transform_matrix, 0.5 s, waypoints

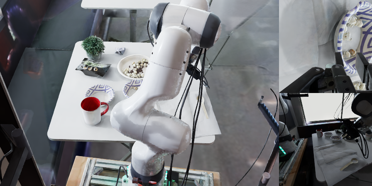R 529 -11 92, -22 64 -74, -14 73 67, 23. Camera -565 -30 1063, 71 8 -70, 13 -99 1
matrix: -0.966 -0.145 -0.216 0.529 -0.252 0.726 0.640 -0.011 0.064 0.672 -0.737 0.092; gripper: 0.023

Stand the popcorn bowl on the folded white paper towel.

matrix: -0.939 -0.249 -0.237 0.538 -0.344 0.673 0.655 -0.010 -0.003 0.697 -0.717 0.082
